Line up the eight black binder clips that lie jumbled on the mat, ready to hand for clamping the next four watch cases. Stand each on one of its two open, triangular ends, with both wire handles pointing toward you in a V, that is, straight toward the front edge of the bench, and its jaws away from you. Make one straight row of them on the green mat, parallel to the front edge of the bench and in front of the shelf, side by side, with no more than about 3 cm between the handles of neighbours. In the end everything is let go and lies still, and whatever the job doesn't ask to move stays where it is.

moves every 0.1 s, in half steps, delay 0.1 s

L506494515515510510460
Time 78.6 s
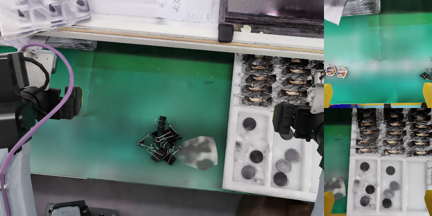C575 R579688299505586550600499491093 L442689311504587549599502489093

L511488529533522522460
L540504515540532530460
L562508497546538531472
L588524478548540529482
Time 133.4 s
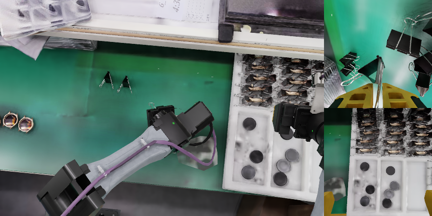C575 R579688299505586550600499491093 L495740311474584548516553417005

L507476574549434434495
L507476574551434434495
L509474575551432434495
L511472575550432432495
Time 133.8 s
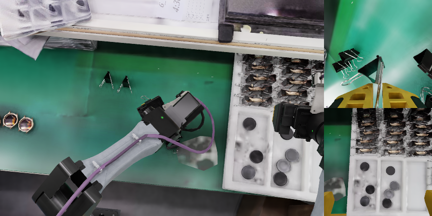C575 R579688299505586550600499491093 L493742318478581554551557435005

L511472577550432432495
L509476575550432432495
L511478575550432432495
L511482573550434432495
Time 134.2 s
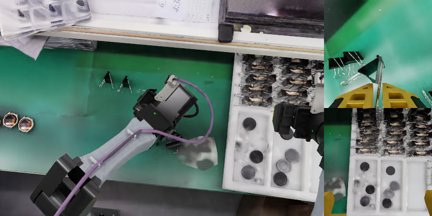C575 R579688299505586550600499491093 L492743325481577560580548464005

L513486573550434432495
L512492571548434432495
L512496571546434432495
L512498567546434432495
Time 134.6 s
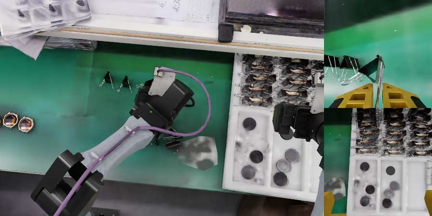C575 R579688299505586550600499491093 L493744332482572567596528495005

L511496563548434432495
L508500549543440439495
L507502540540446445495
L499518526524462467495
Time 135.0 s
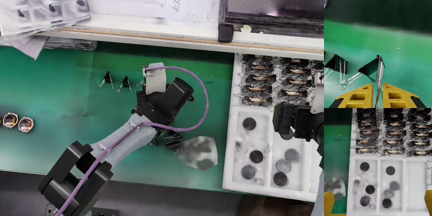C575 R579688299505586550600499491093 L493748336481567571597504522005

L496536515511476487495
L497526512507486495495
L498512514509488495495
L502494518513490492495
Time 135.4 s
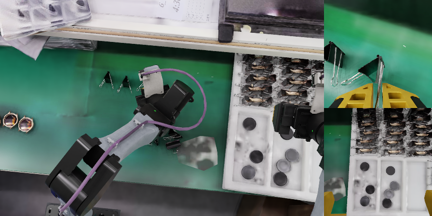C575 R579688299505586550600499491093 L492753335477569569596503529005

L502488520513490492495
L502488520513492492495
L502488520513492492495
L502488520513492492495
L502488520513492492496
L502488520513492492495
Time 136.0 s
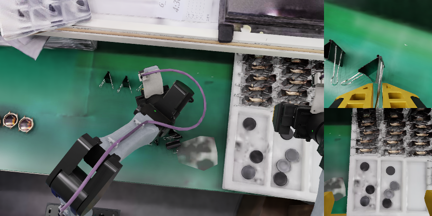C575 R579688299505586550600499491093 L492753335478569569596502529005

L502490518513492492496
L502492514509494495496
L501496510506496497496
L501500506
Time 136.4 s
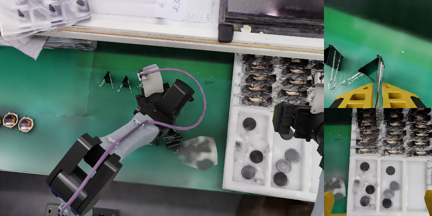C575 R579688299505586550600499491093 L493752337478566571595499531005

L500500504
L500500504
L501498506
L500498504
L500498504
L500498504
L500498504
L500498504
L500498504
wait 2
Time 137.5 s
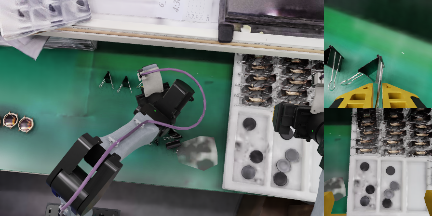C575 R579688299505586550600499491093 L493752337477566572595498532005

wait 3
L504500496
L507502491498502500496
L507508491496502502496
L507514491496502504496
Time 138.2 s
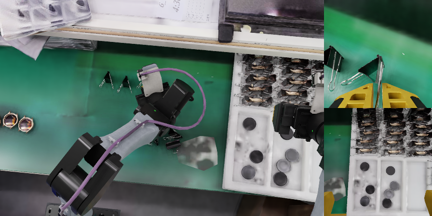C575 R579688299505586550600499491093 L492752337477566572595498533005

L505518491495502505496
L503520494495502505496
L504518496495502505496
L505516495495504505496
